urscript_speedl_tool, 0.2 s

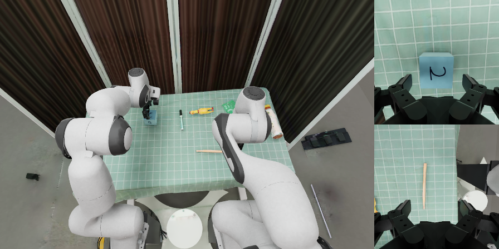R 201 885 419, -1 100 -2, 1 -2 -100, 85. L -233 1074 686, 1 100 -1, -3 -1 -100, 85. Camera 1178, -1 87 49, 100 1 0

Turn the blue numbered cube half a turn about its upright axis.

speedl(in_tool([0.000, 0.000, 0.000, 0.00, 0.00, 0.00]), a=5) # right
rq_move(0) # right
speedl(in_tool([0.000, 0.000, -0.003, 0.00, 0.00, 0.00]), a=5) # left
rq_move(0) # left
